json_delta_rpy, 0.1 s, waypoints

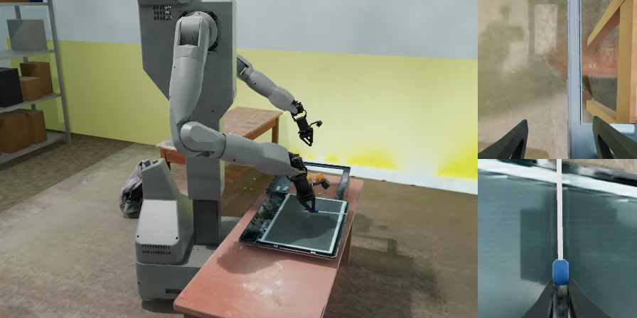R 481 -304 94, 40 -2 -92, -5 -100 0, 13. L 523 474 128, 42 -9 -90, -23 -97 -1, 57. Base. Camera 327 -1916 893, -8 94 -34, 100 9 0

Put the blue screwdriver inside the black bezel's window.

{"right": {"position": {"x": 12.8, "y": 51.5, "z": 4.8}, "rotation": {"roll": 0.0, "pitch": -0.8, "yaw": 9.6}, "grip": 0.00}, "left": {"position": {"x": 0.4, "y": 0.3, "z": 0.1}, "rotation": {"roll": -0.4, "pitch": -0.1, "yaw": -0.3}}, "base": {"forward": 0.1, "left": -0.1, "turn_left": 0.0}}
